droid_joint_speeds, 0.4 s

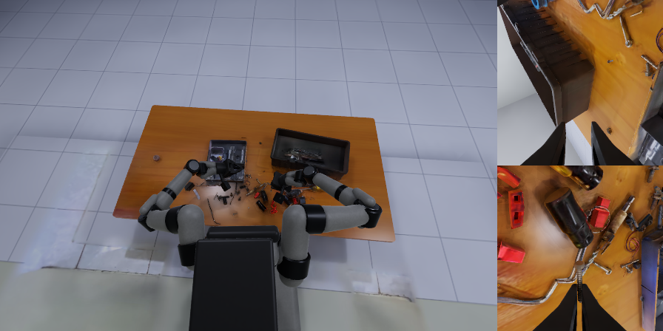R joints -41 67 -61 -112 -46 -33 -31, 366 -125 90, 11 47 -88, 26 84 48, 3. L joints -24 46 -36 -100 -71 -48 -2, 445 37 133, 21 -85 -48, 9 51 -86, 18. Camera -160 -28 1261, 48 2 -87, -1 -100 -2

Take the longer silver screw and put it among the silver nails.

[0.11, -0.14, 0.20, 0.09, 0.00, -0.11, 0.03, 1.00, 0.01, 0.00, 0.00, -0.01, 0.00, 0.00, 0.00, 0.80]
